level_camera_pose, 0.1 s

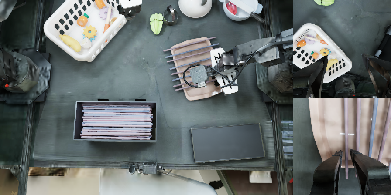R 218 820 233, -9 100 -3, -25 0 97, 12. L -70 558 367, 0 100 1, 26 1 -97, 61. Camera 838, -3 98 21, 100 3 0
R555705308491600497475500597012 L483639342500600501526501403061

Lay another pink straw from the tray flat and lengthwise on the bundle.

R554705308490599497475500597012 L482640342500600501526501403061
